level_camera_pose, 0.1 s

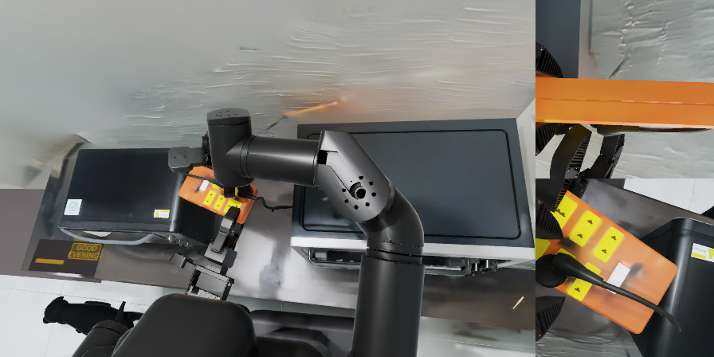R -303 854 301, -31 95 -4, -14 0 99, 58. L -286 895 227, 35 0 94, 0 -100 0, 40. Camera 1215, -21 92 33, 97 22 0
R424713325469595496486500599058 L429724307535500594500400500040

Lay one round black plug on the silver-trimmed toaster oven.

R424713325469595496486500599054 L429724307535500594500400500000
